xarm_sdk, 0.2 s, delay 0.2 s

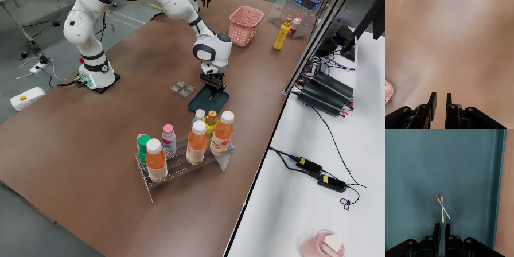R 605 -271 16, 1 0 -100, -100 -1 -1, 10. L 320 124 292, 4 -7 -100, -80 -60 1, 18. Camera 888 -1139 884, -24 54 -81, 87 49 6
right.set_servo_cartesian([605.1, -270.9, 15.5, -179.5, 0.1, -89.3])
right.set_gripper_position(95)
left.set_servo_cartesian([319.7, 124.3, 292.0, 179.5, -4.4, -53.3])
left.set_gripper_position(177)

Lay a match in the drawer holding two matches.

right.set_servo_cartesian([604.5, -278.6, 18.6, -179.6, 0.2, -89.0])
right.set_gripper_position(97)
left.set_servo_cartesian([319.6, 124.4, 292.0, 179.5, -4.4, -53.3])
left.set_gripper_position(172)
